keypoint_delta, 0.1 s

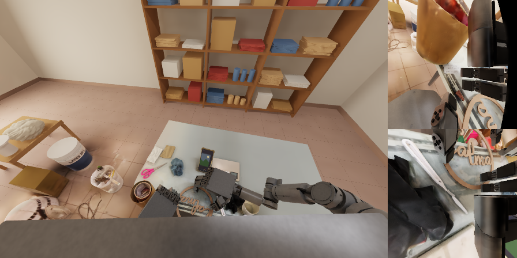R 75 787 216, -12 98 -15, 33 -10 -94, 91, tips -107 -29 156, -157 -124 149, -136 -146 145, -51 -80 43, -34 -101 43. L -150 789 180, -28 90 33, -11 -37 92, 37, tips -108 57 141, -114 94 139, -91 112 141, -47 84 41, -28 103 41. Base. Camera 807, -1 74 68, 100 1 0

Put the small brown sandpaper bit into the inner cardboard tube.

R500500500501499495498500504t500500500i500500500m500500501r500500500l500500500 L500501500500502496499499504t500501500r500500499l500500500 B500500500
